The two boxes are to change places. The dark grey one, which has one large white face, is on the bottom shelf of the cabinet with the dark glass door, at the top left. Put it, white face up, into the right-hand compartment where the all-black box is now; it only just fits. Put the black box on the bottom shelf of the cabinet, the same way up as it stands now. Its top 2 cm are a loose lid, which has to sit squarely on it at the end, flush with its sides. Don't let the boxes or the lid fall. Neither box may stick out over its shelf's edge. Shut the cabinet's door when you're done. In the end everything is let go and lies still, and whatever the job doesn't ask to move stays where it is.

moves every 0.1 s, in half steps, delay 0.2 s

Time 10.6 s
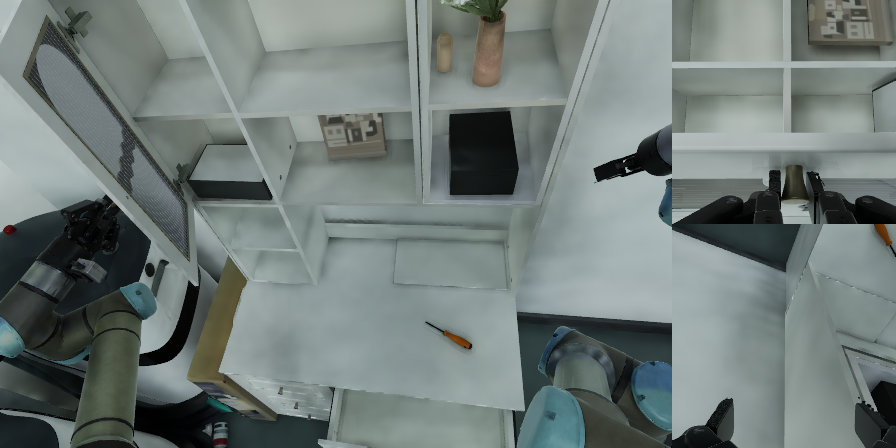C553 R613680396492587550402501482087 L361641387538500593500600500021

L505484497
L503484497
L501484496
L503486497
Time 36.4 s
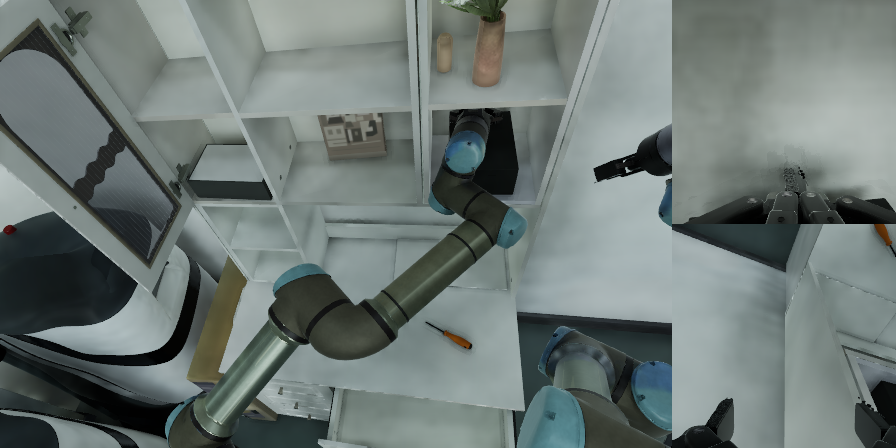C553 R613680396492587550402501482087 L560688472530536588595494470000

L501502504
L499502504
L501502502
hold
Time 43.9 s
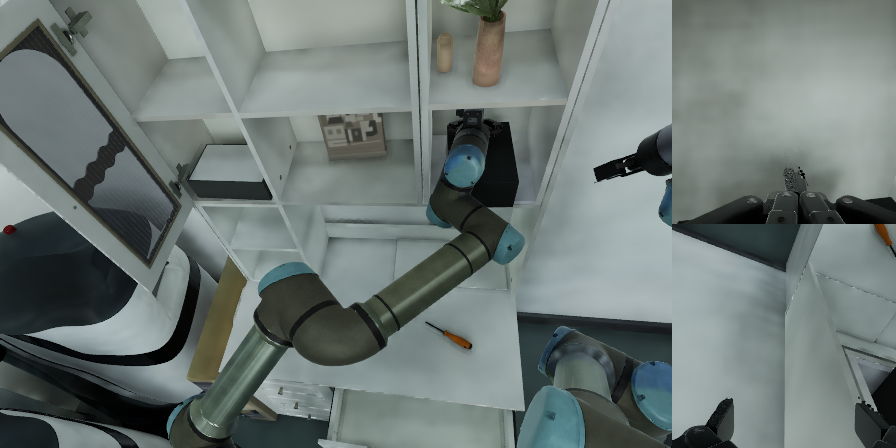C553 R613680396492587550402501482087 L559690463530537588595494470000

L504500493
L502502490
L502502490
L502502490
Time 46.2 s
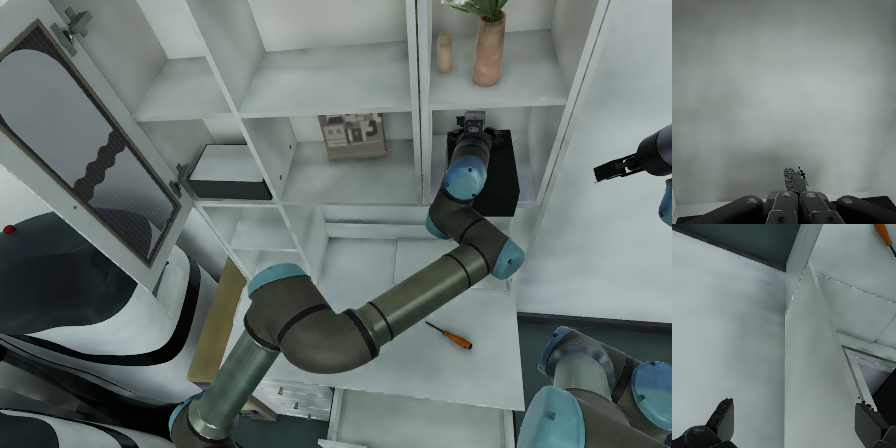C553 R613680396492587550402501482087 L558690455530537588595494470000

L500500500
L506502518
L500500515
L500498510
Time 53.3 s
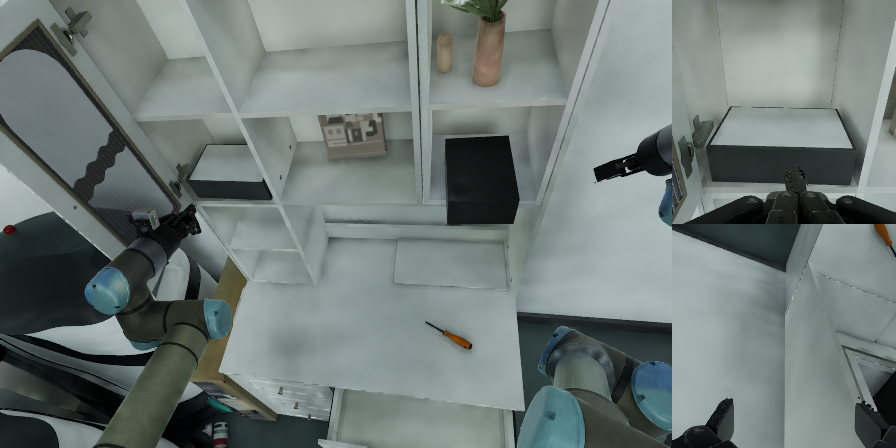C553 R613680396492587550402501482087 L378681407515538591599500484000

L498500500502500500540
L498500500502500500540
L498500500500500500540
L500502500500500500540
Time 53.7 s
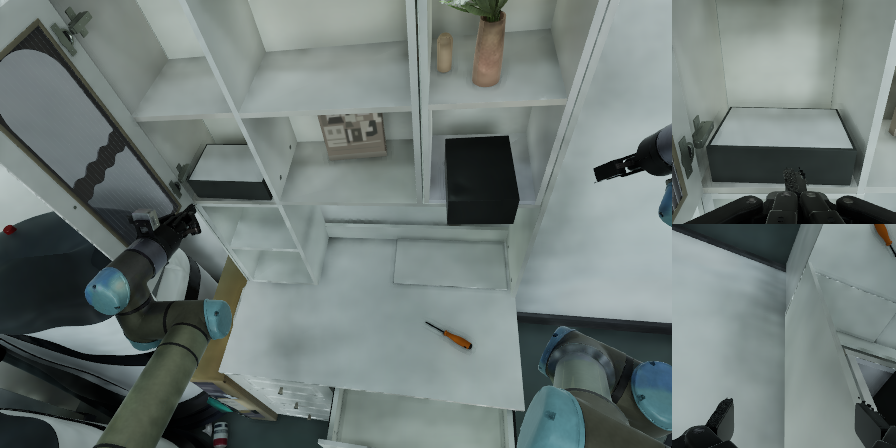C553 R613680396492587550402501482087 L378681407515537592599500484013

L500500500500500500540
L500496500502500500540
L500500500500500500537
L500500500500500500524
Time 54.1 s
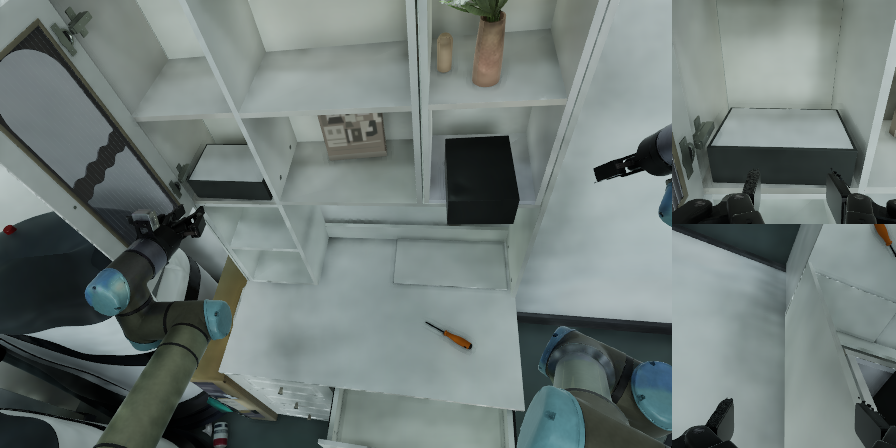C553 R613680396492587550402501482087 L378681407515538591599500484063

L500500500500500500512
hold
hold
hold
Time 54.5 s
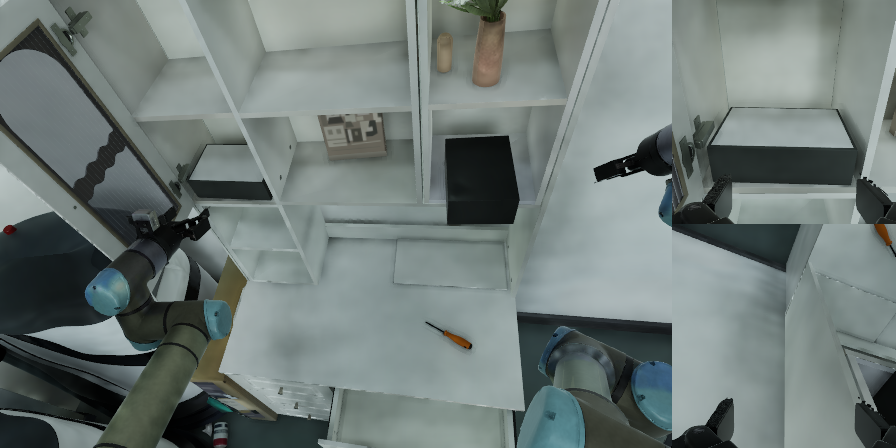C553 R613680396492587550402501482087 L378681407515538591599500484088

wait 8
L503498513
L507494545498502500500
L514490594
L521494639494504499500
L525506671494506500500
L532520694492508500500
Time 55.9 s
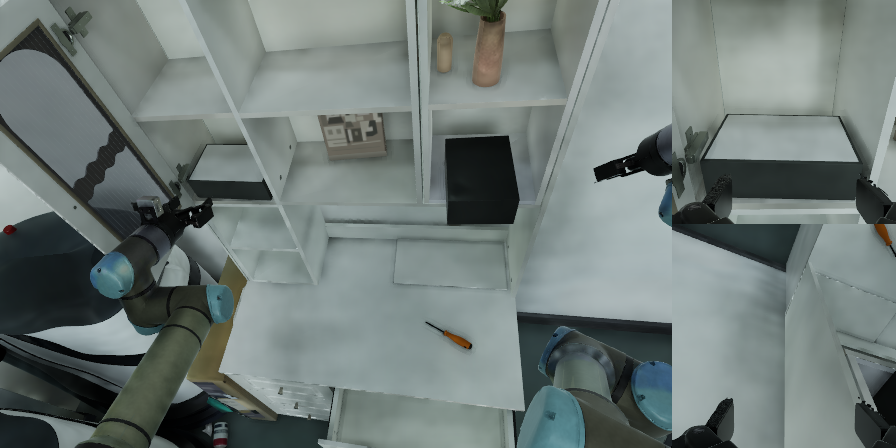C553 R613680396492587550402501482087 L380679421516539591599500483088

L532540700494506500500
L531556697492506498500
L531570679494506499500
L526572653494506499500
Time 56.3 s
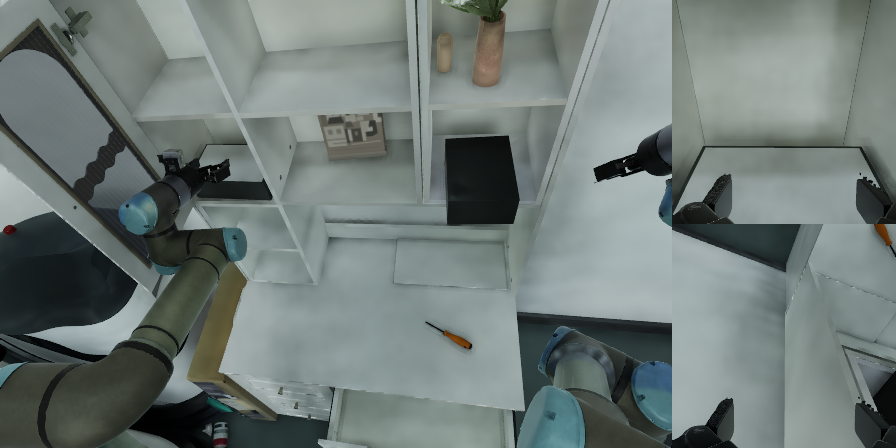C553 R613680396492587550402501482087 L386685457520543588598499479088

L519566614
L515544572496502499500
L509522531
L502506507
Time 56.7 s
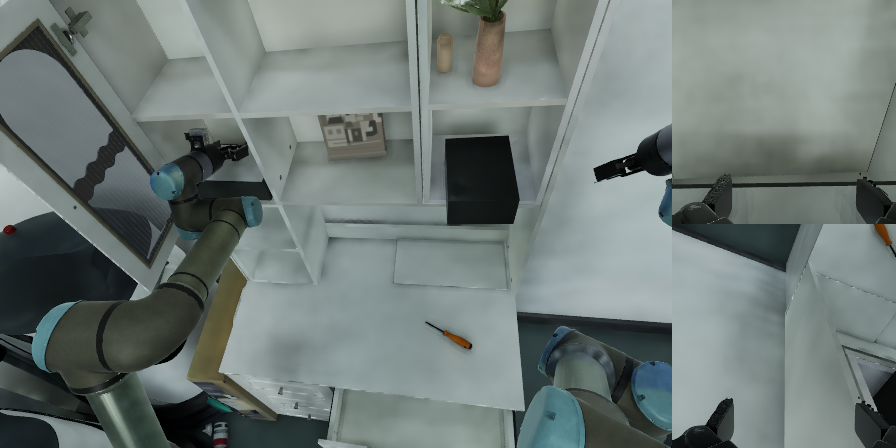C553 R613680396492587550402501482087 L390697480522545587597498476088

hold
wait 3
L503502511498500501500
L504504524493500502500
L505504522493500502500
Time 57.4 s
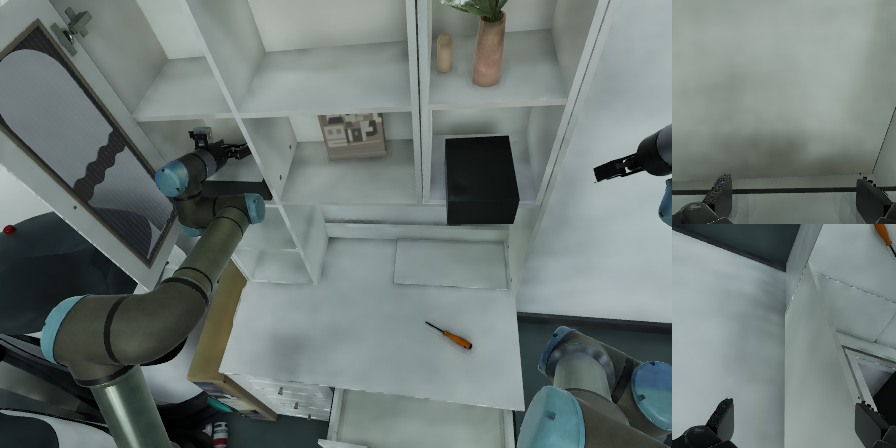C553 R613680396492587550402501482087 L390697482522546586597497476088

L505506522494500500500
L506508524496500501500
L504506524
L505506522496500501500
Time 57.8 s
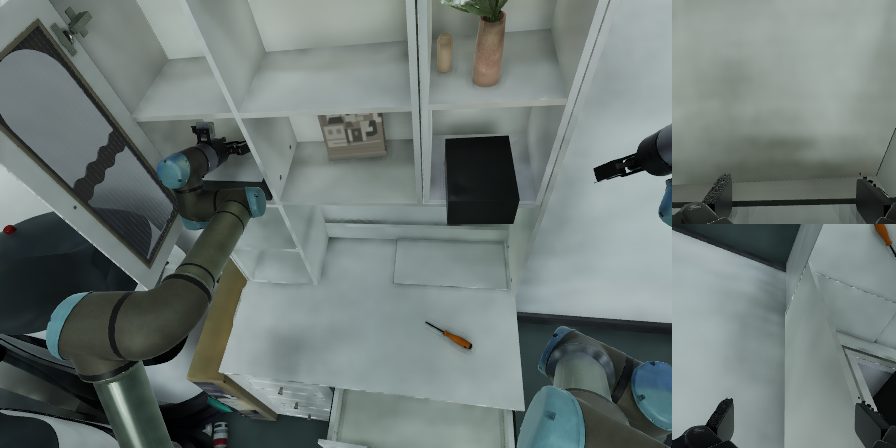C553 R613680396492587550402501482087 L391698486522549584597497476088

L504506524493502502500
L505506522493502502500
L505508520494500500500
L505510522494500500500
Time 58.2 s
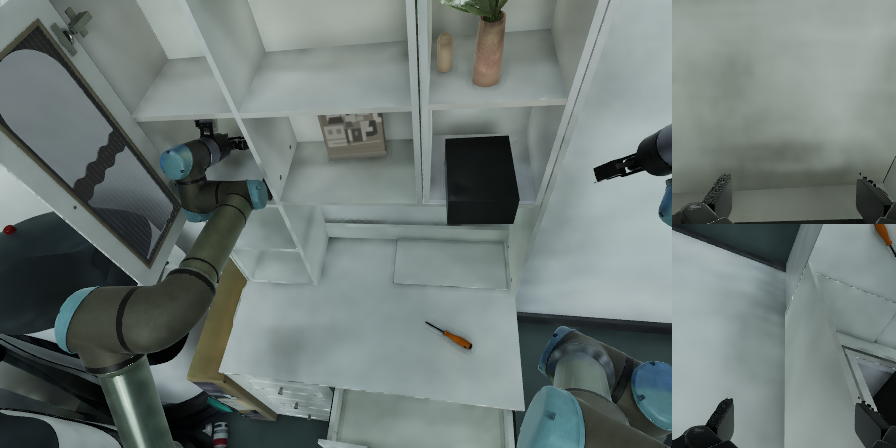C553 R613680396492587550402501482087 L392699490522552582597498476088

L503514519
L502516509
L500516502
L500518500
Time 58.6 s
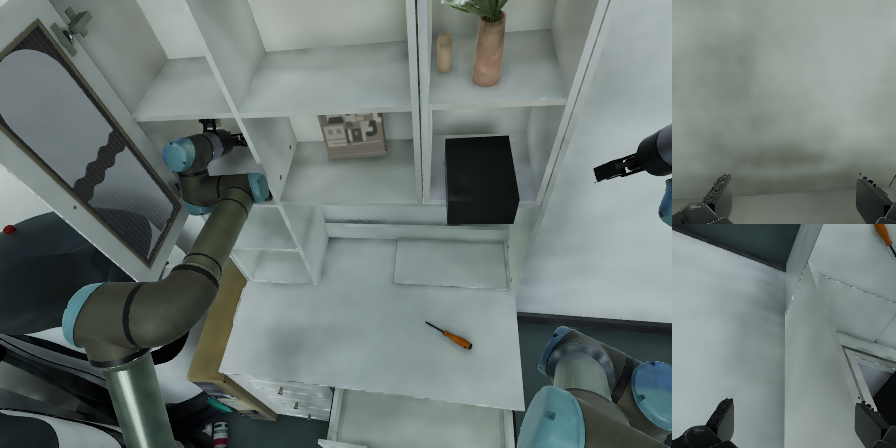C553 R613680396492587550402501482087 L392701493522554581597497476088

L498512491
L495506480500498500500
L494498474
L493496471
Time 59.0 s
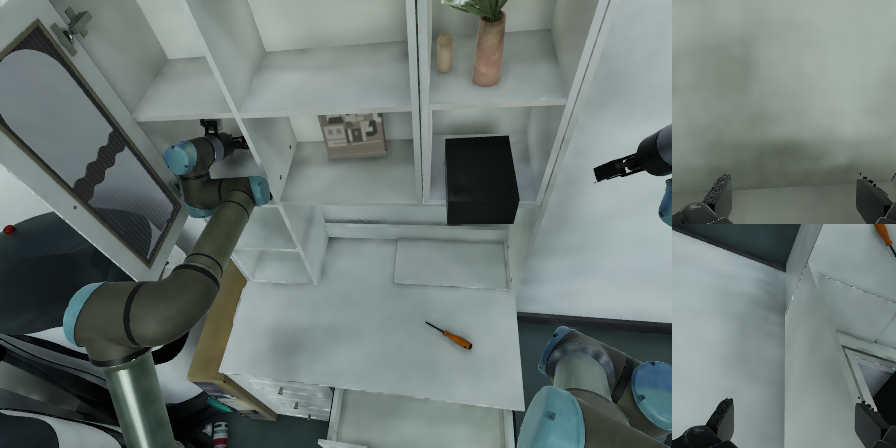C553 R613680396492587550402501482087 L392703491522555581597497476088

L493498471500498500500
L493498471
L490500473
L492500473500498500500
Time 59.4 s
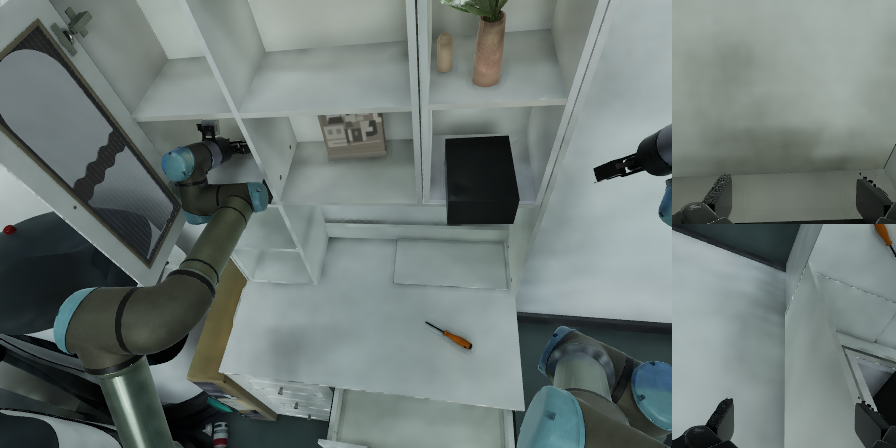C553 R613680396492587550402501482087 L391702486521554581597497477088

L492500482
L494500484
L494500484500498502500
L494500482
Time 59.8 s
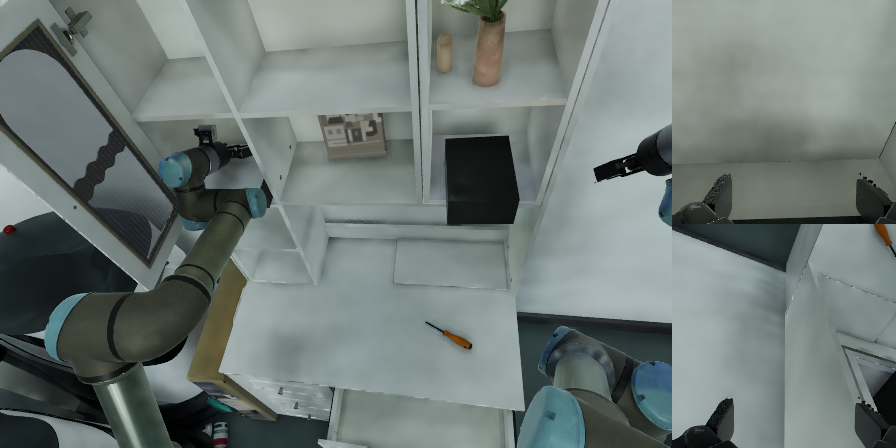C553 R613680396492587550402501482087 L390702483520554582597497478088

L494502482
L498502485
L496500484498498500500
L497500487
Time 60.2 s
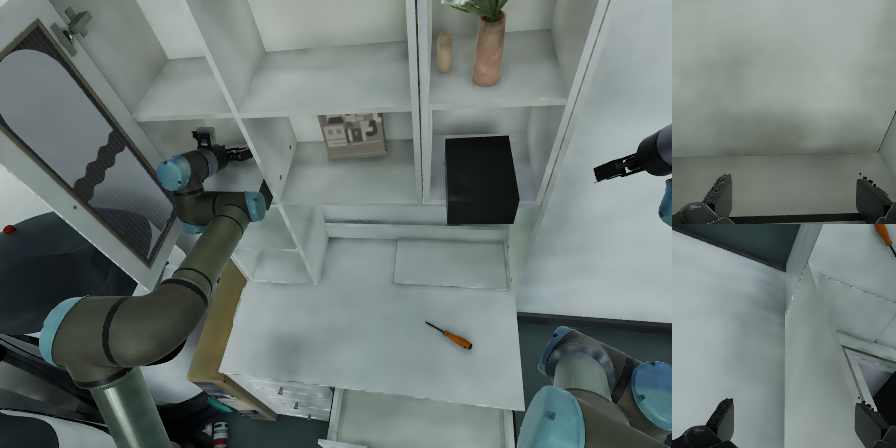C553 R613680396492587550402501482087 L389702479519554582598498479088

L498494493
L500486500
L499476498509500498500
L498468491517500498500
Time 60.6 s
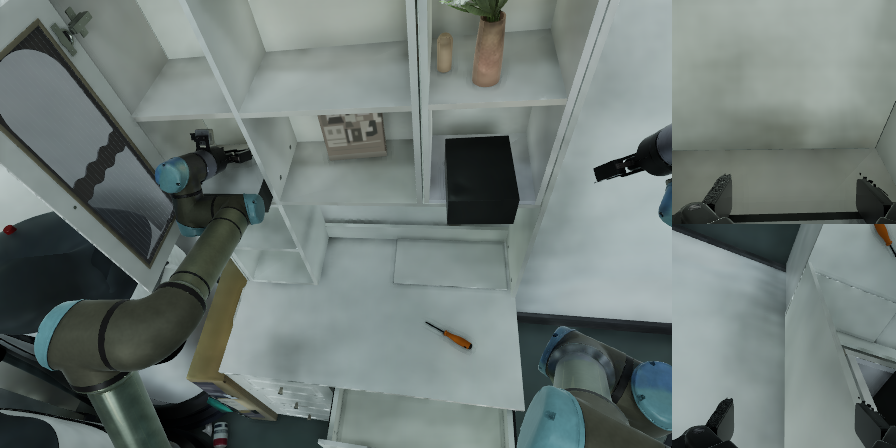C553 R613680396492587550402501482087 L389701478519555581598497479088

L499478489515500498500
L497490495
hold
hold
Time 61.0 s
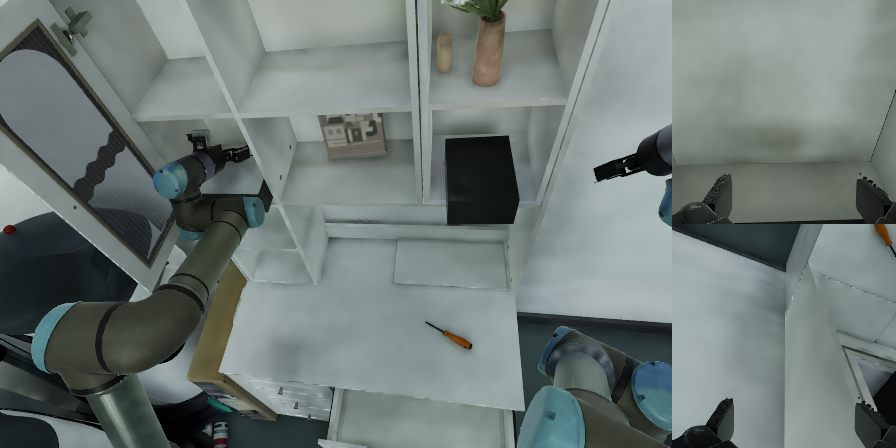C553 R613680396492587550402501482087 L389697477519548585598498479088

hold
L498496493499502504500
L495488472503506511500
L488478441506512524500
L483470411512516534500
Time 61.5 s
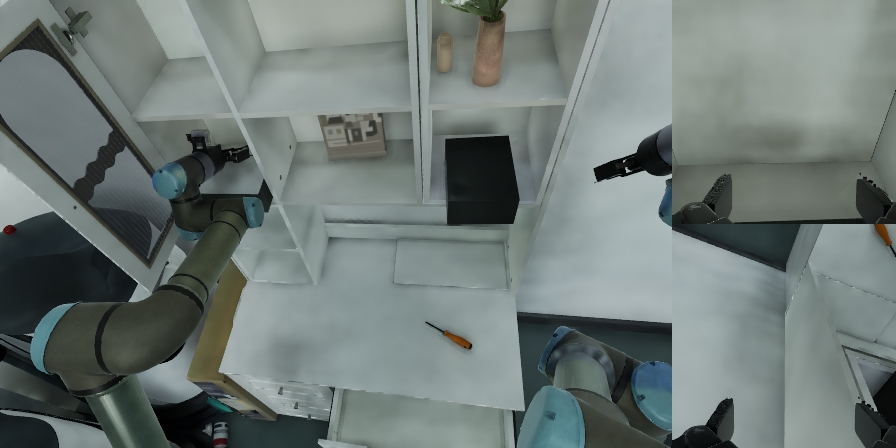C553 R613680396492587550402501482087 L388696475519549585598500478088

L478468389514520545500
L478470375516522549500
L476474366516524553500
L476482364516522551500
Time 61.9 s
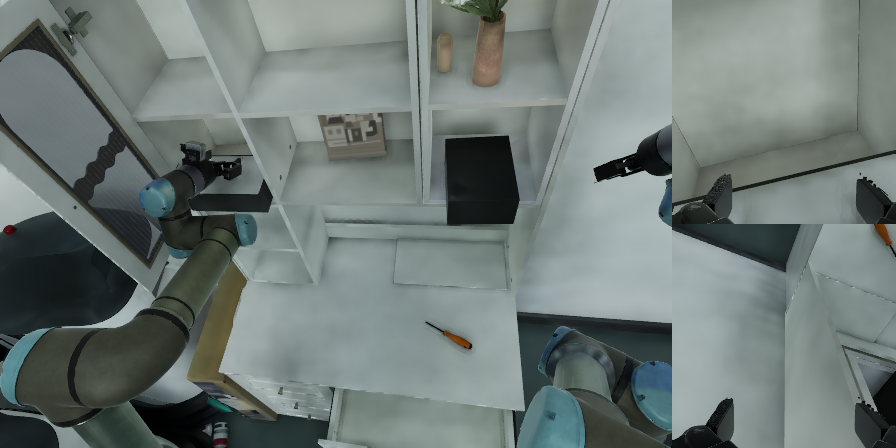C553 R613680396492587550402501482087 L385691456518546587591527467088

L477490370515520549500
L481496388514518543500
L485500412510514535500
L491502444505508522500
